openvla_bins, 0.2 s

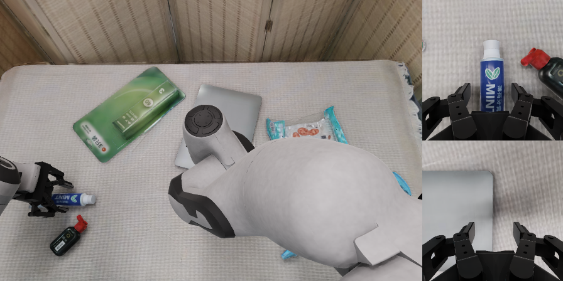R 5 83 828, 6 36 93, -25 91 -34, 54. L -415 163 849, 38 39 84, -2 91 -42, 58. Camera 863, -3 -41 -91

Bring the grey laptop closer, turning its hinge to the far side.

128 128 128 128 129 127 161 128 128 128 128 128 128 173
